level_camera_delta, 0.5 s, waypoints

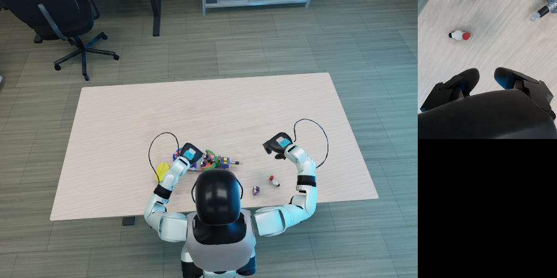R 254 932 424, 0 100 -1, -75 0 66, 20, tips -11 68 125, -10 95 123, -47 42 56. L -95 974 413, -10 99 12, 74 -1 67, 11, tips 9 71 124, 9 90 127, 46 40 54. Camera 1105, -2 88 47, 100 2 0

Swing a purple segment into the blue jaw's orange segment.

R500500500500500500506t500501500i500500500m500500500 L473503521501457501489i500500500
